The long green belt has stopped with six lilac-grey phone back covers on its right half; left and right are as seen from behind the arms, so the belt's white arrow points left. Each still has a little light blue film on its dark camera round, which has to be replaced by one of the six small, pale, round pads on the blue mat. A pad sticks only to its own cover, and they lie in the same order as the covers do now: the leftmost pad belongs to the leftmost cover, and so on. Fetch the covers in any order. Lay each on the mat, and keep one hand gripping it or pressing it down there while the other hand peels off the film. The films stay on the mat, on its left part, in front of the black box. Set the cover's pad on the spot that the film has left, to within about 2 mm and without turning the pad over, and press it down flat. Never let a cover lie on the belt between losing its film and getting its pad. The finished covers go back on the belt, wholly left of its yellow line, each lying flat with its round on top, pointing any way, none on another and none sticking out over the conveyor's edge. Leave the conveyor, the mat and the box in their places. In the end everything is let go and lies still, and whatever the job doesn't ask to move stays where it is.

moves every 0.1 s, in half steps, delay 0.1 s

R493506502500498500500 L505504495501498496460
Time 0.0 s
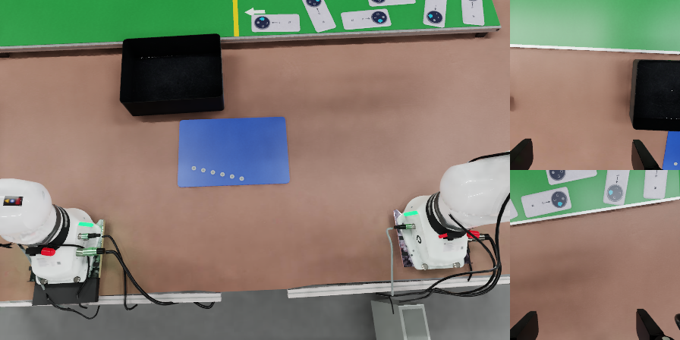C571 R638626428500600494600500493090e630583317 L365632423497600496600503508090e366582309

R488510505502494501500 L511510491500494492460
R472522511504488501500 L524522480502488492460
R460532516506482502500 L535530470502482492460
R449542519506476502500 L547538459504478495470
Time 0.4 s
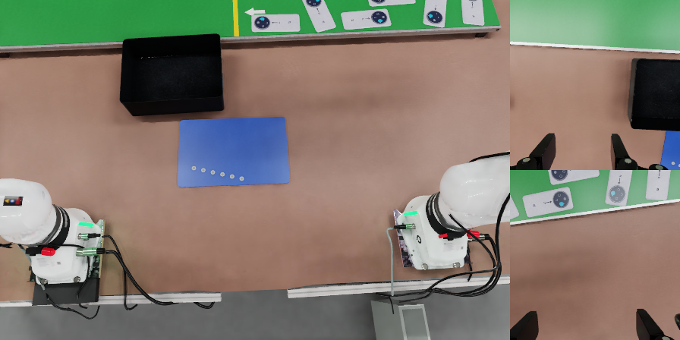C571 R637628429500600494600500495090e630583317 L366634422498600495599502511052e366582308

R443546517506474502500 L556538449504476495475
R439546516508472502500 L560538442505474497492
R440546514508472500500 L561538438505472497500
R442544513508472502500 L559540438505472497500
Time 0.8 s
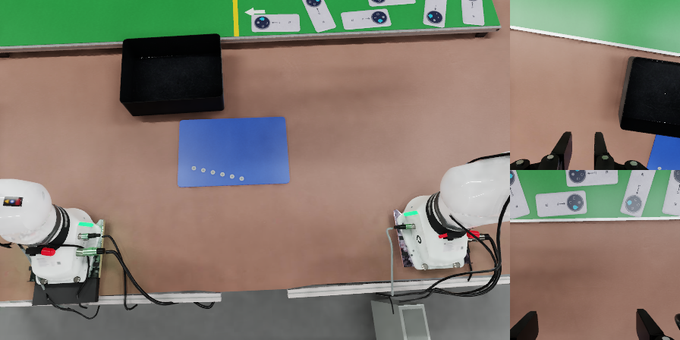C571 R628635433500600497600500508090e629583317 L372641418499600494598502522024e367581303

R443544511508472502500 L559542440505472495500
R445542511510472503500 L556542441507474496500
R442542513510472503500 L556542443507474496500
R443542511510472503500 L556542441505472497500
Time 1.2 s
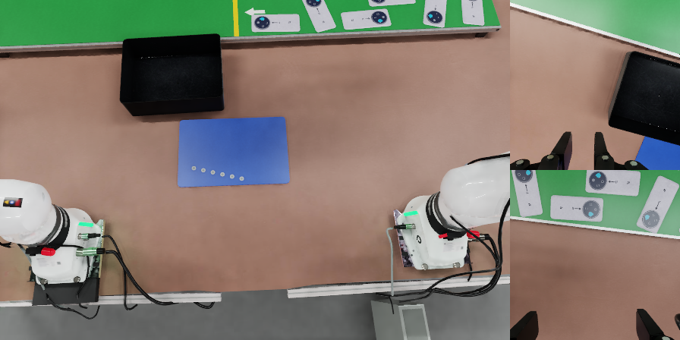C571 R620642436500600500598500521090e628583317 L380647411500600495594502534024e368580296

R441542510510472503500 L556540441505472497500
R441542510507472504500 L556540443505472497500
R440542512507472504500 L555540445507472498500
R440542514507472504500 L553540444507472498500
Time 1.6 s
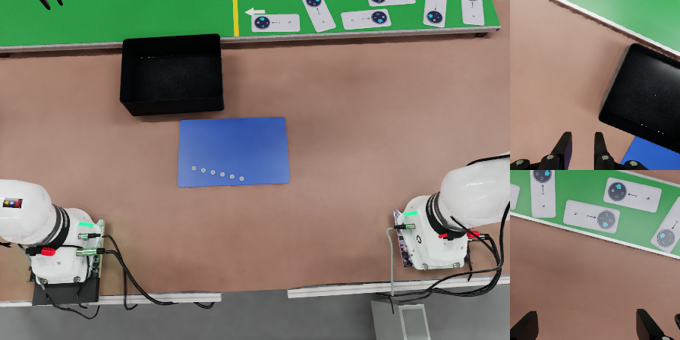C571 R611649438499600503594499534090e627583317 L387654405500600495589503545024e368580290

R439544518507472506500 L554540442505472495500
R438546520507472506500 L554540442505472495500
R438548522506472508500 L553540444505472495500
R435548523506472508500 L553538444507472498500
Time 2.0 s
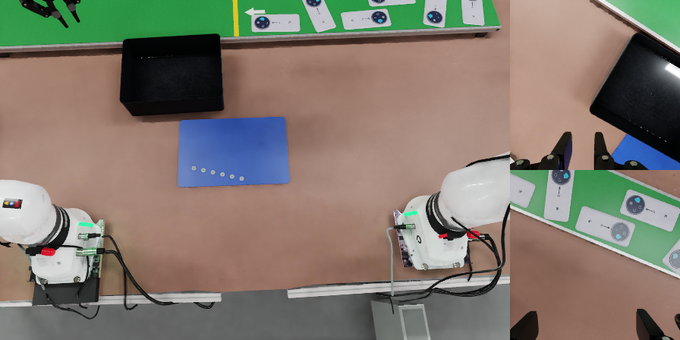C571 R602657441498600507588499548090e625583319 L395662397500600495582502558024e369580284

R435546523506472508500 L553538444507472498500
R433546523506472508500 L553538444507472498500
R434544521506472510500 L553538446507472498500
R434544521506474510500 L551538446505472497500
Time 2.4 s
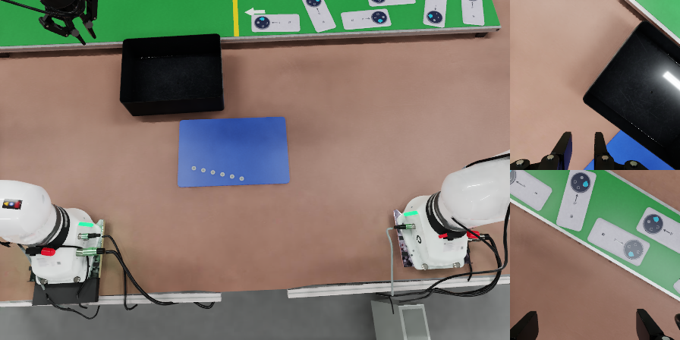C571 R595663444496600509581499558090e624584322 L402668392500600496575503566024e370580280

R436544521506474510500 L551538446505472497500
R435544523506474510500 L550538448505472497500
R433544523506472510500 L550536448507472498500
R433544523506472510500 L550536448507472498500
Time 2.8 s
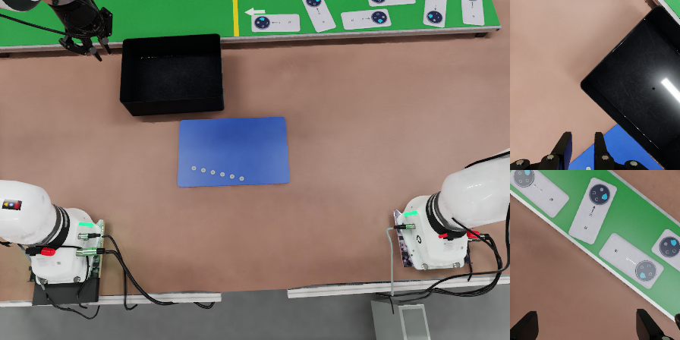C571 R586670447492599510573499568090e622586325 L409675385500600496566503575024e371580276

R433544523504472509500 L550536448507472498500
R433544523504472509500 L548536447507472498500
R433544525504472509500 L548536449507472498500
R432542529506474510500 L548536449507472498500
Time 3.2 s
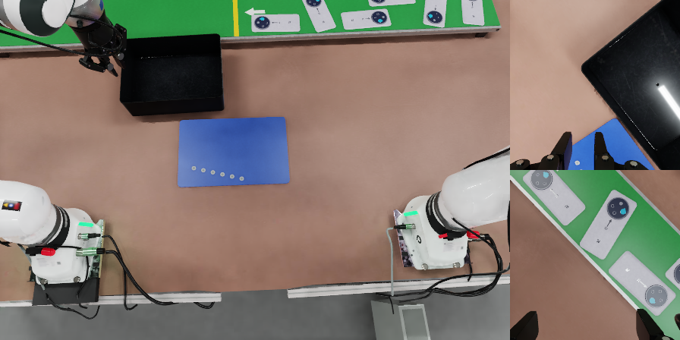C571 R578678450488599510563499578090e621588330 L417682379500600497556503583024e372581274

R429540530506474510500 L548536449505472497500
R429540532504474509500 L548536449505472497500
R429538532503472511500 L547536451505472497500
R428538534503472511500 L547536451507472498500
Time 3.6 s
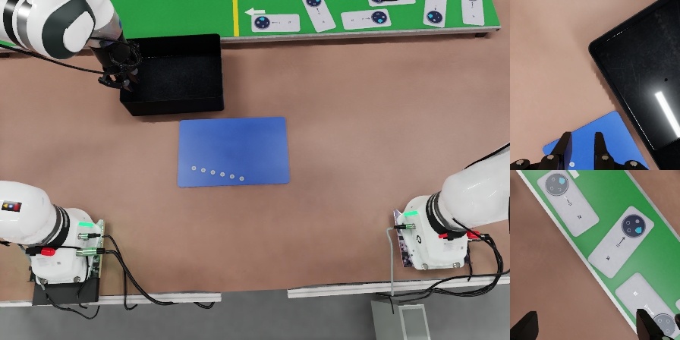C571 R568686452484598510551499586090e619591336 L425689371500600497544503590024e374581272

R430540534503472511500 L547536453507472498500
R430540534503474511500 L547536453507472498500
R428540534503474511500 L545538452505472497500
R426540533503474511500 L547538453505472497500
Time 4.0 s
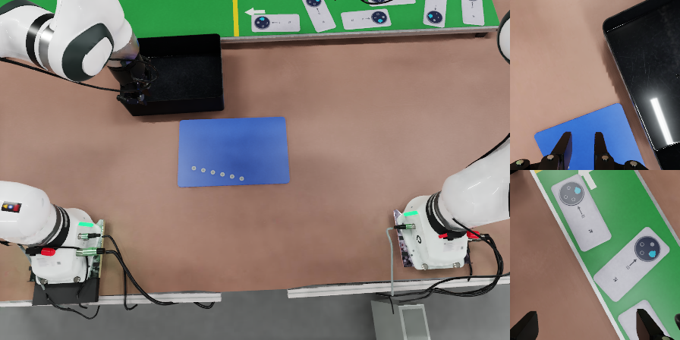C571 R561692455480598509540500592090e617595341 L431695366500600498533502594024e375582271

R426540535503472511500 L547540453505472497500
R426540535503472513500 L548540453505472497500
R426540535503472513500 L550542454502472499500
R428540536503474513500 L552546456502474499500
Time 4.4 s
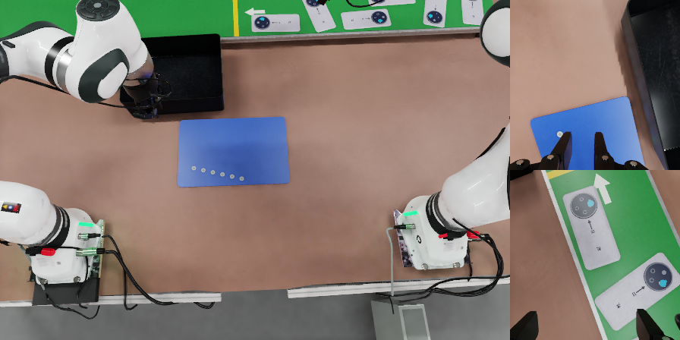C571 R552700458476597507527500596090e615600348 L437701359499600499521501598024e376582270

R428540536501474513500 L554548457501474496500
R428542536501474513500 L553554461499474496500
R428544534501474513500 L550558462499474496500
R433548531501476511500 L545564467499476496500
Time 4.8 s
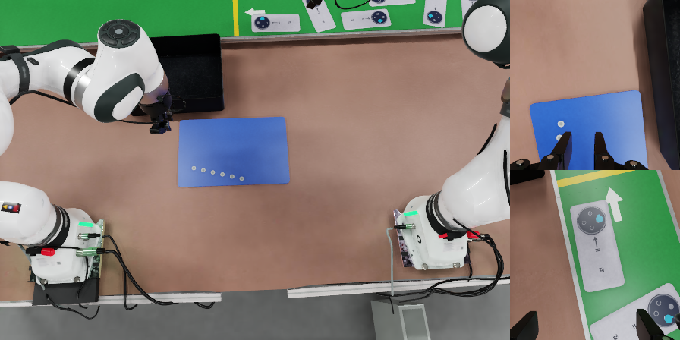C571 R544707461472596504514500599090e612607355 L444708353499600501510499600024e378582271

R438552528499478510500 L542568470499478496500
R454534522500486508500 L528552483499484498500
R463534521500488506500 L519550491499488498500
R470530517500490506500 L513546497499492498500
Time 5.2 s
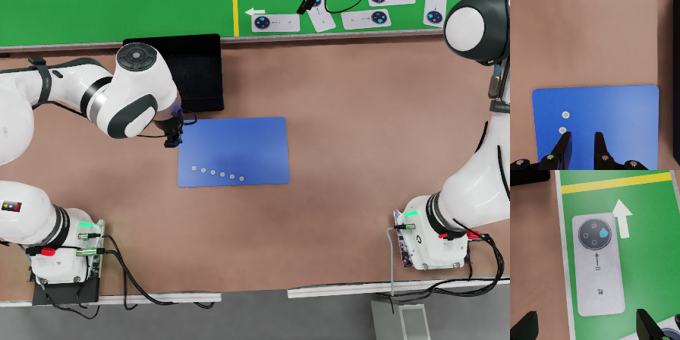C571 R537715464469595501505500600090e610615361 L449716348500600500501500600024e381582277

R473528513500490506500 L510546501500494500500
R478520512501494504500 L506538502
R482518512501496504500 L505534504
R484514512 L505530505
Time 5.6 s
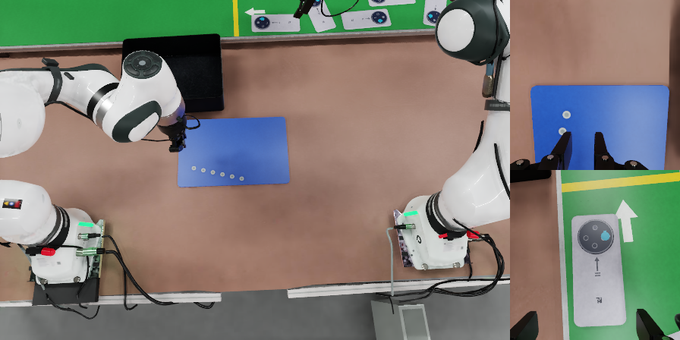C571 R535721464467595500502501600090e609620363 L450722347500600499498501600024e383581283

R487514511 L502528507
R487514511 L503526505
R487512511 L501524504
R487512511 L501524504
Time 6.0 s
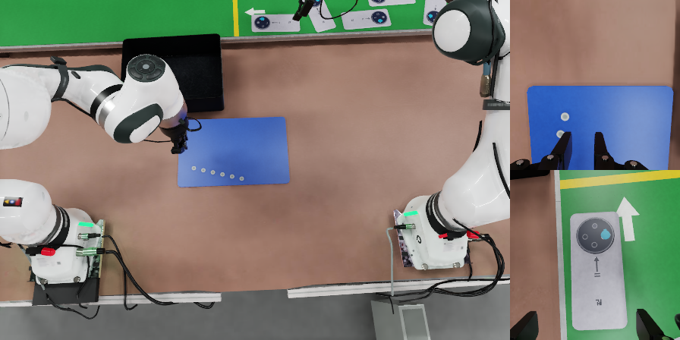C571 R535724464467594499502501600090e609621364 L451725347500600499498501600024e383581288

R487512511 L501524504
R488508511 L501520504
R488504511 L501516502
R488500511 L501510504
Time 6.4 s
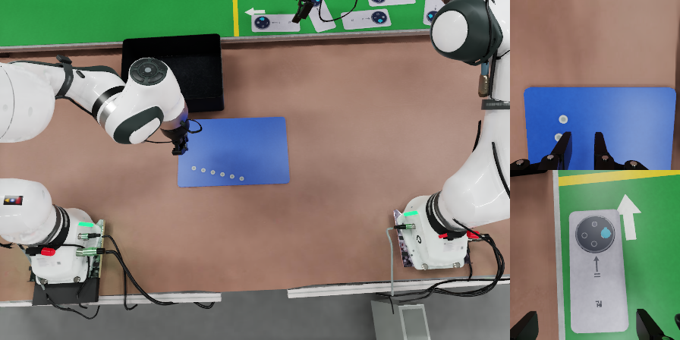C571 R535726464467594499502501600090e608622365 L451728347500600499498501600024e383581291

R489496509 L501506504
R490496507 L501504504
R493498504 L500504506
R495498503 L501504504
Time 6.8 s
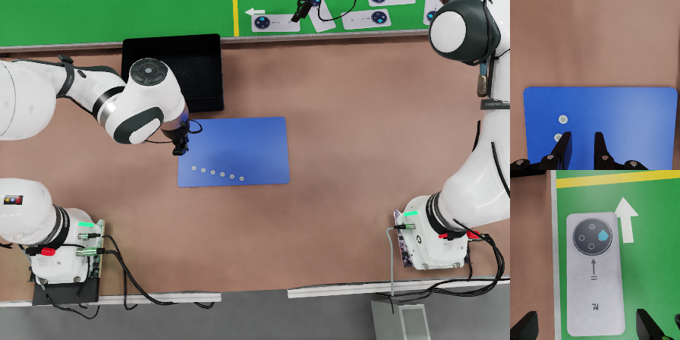C571 R534726466467594500501500600090e608623365 L451728347500600499498501600024e383581292

L499504502
hold
hold
hold
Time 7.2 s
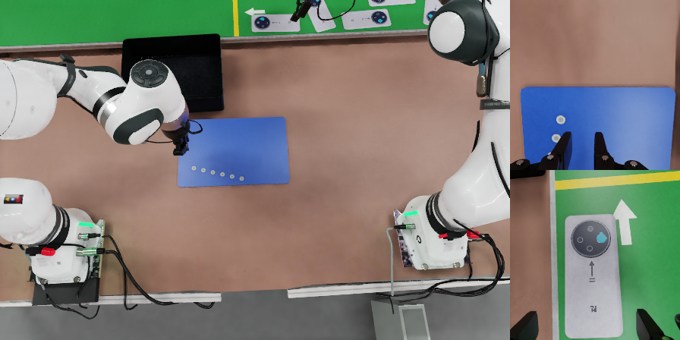C571 R533725466466594500501500600090e608624365 L451728348500600500497500600024e383581293

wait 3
R502506499
R504512501498498499500
R505528504
R507542506
R509554507500498500500
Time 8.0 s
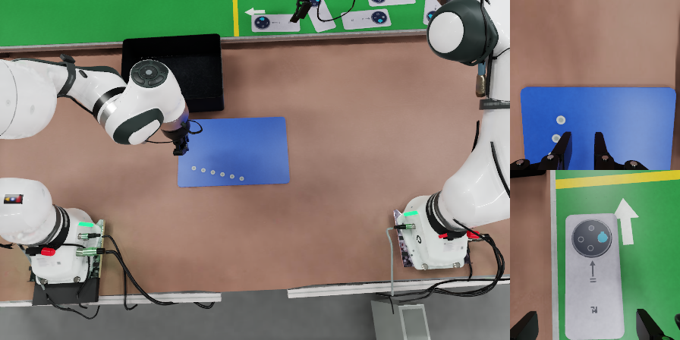C571 R533727466466594500500500600090e608625366 L451729347500600500497500600024e383581293

R508558508
R508554508
R508548508
R506536508
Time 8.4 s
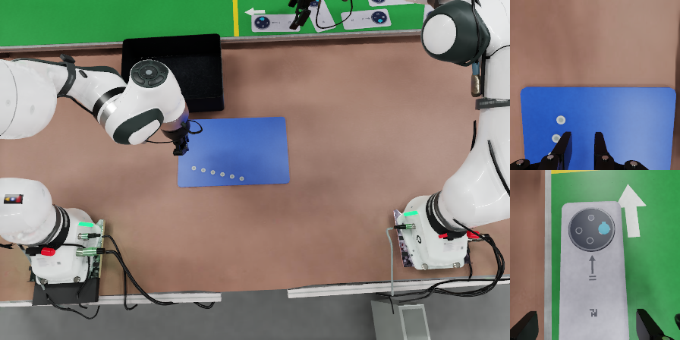C571 R533736466466594499499501600090e607629368 L451729347500600500497500600024e383581293

R506530508
R506520508
R507514506
R507508506
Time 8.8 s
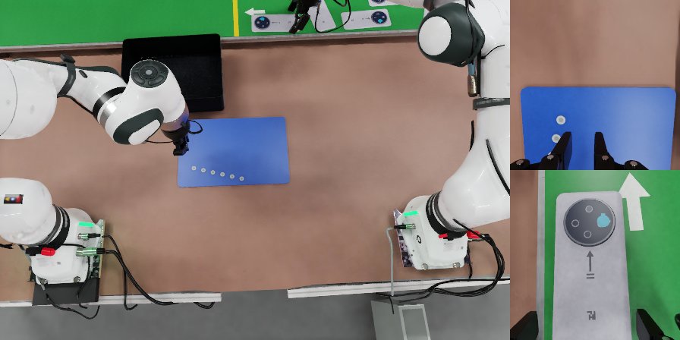C571 R533740466465594499499501600090e607631369 L451729347500600500497500600024e383581293

R507504506
R507502506
R507500506
R507502504501498498493
R505502504501498498493
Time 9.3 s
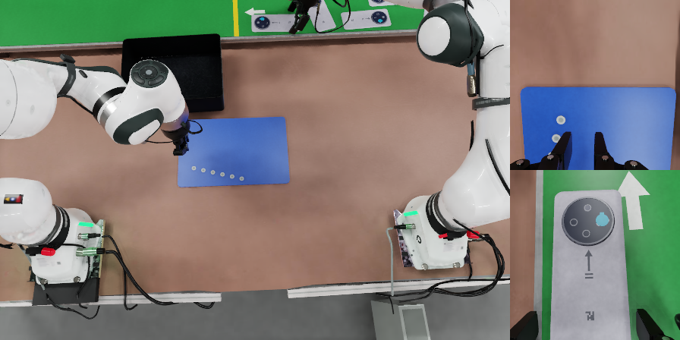C571 R533741466465594499499501600090e607632369 L451729347500600500497500600024e383581293

R505502504501500498491
R506502502
R506500500501500498494
R504500499
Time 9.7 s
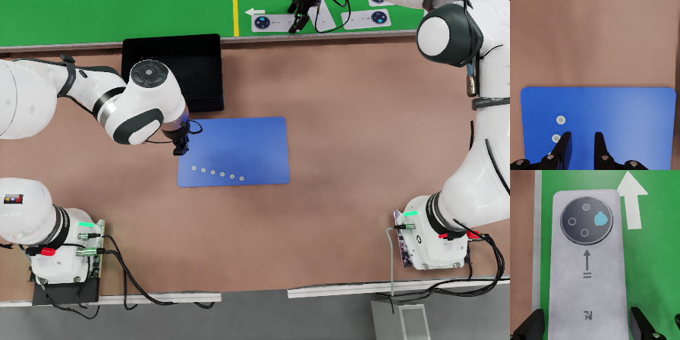C571 R534741467465594499499501600081e607632369 L451729347500600500497500600024e383581293

R504500499501500498493
hold
R502500499501500498484
R502500499501498498486
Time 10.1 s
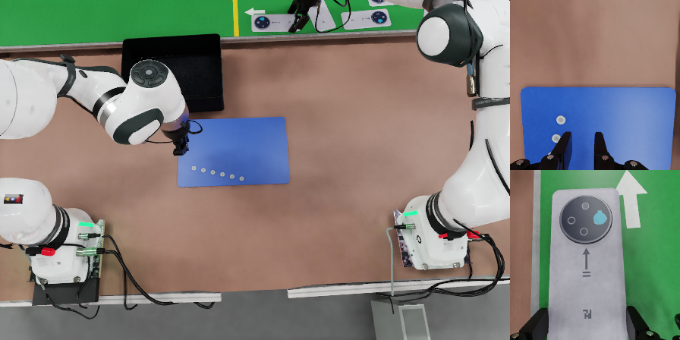C571 R534741467465594499499500600074e607632369 L451729347500600500497500600024e383581293

R502500499501500498487
R502500499501500498487
R502496499
R503490497
R503478497
R503464497
R501444496
R502428494
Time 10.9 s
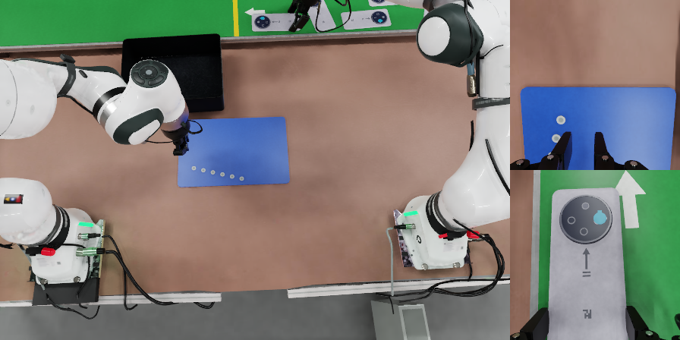C571 R534740468466594500499499600074e607632369 L451729347500600500497500600024e383581293

R502430492
R503438488
R503458488
R504474487
